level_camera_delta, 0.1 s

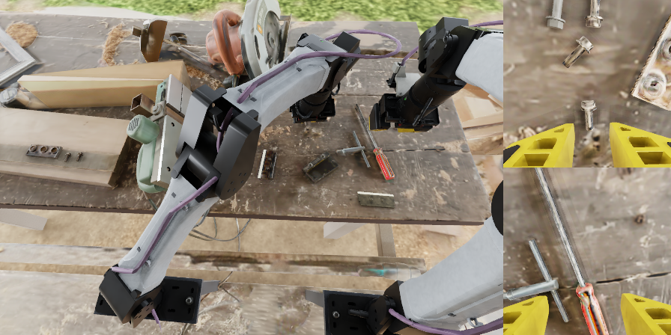R 305 479 320, 2 99 16, 100 -1 -9, 50. L 128 526 384, 6 97 24, 100 -6 1, 24. Camera 556, -3 91 42, 100 4 0

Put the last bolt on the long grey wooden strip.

R502494500502501501501 L501514501503499502501
